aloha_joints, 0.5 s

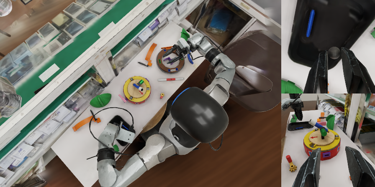R joints -18 -62 15 22 58 -13 84, 262 -178 159, 21 96 -16, 98 -21 0, 31. L joints -61 100 -78 -25 20 -27 -57, 175 231 47, 0 0 -100, -48 88 0, 15. Camera 82 155 919, 18 -16 -97, -67 -74 0
[-1.057, 1.737, -1.369, -0.433, 0.342, -0.474, -0.998, 0.18, -0.314, -1.076, 0.256, 0.375, 1.015, -0.226, 1.462, 0.38]

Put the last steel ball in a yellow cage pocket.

[-1.063, 1.757, -1.350, -0.426, 0.277, -0.478, -0.908, 0.00, -0.222, -1.180, 0.221, 0.310, 1.026, -0.199, 1.379, 0.38]
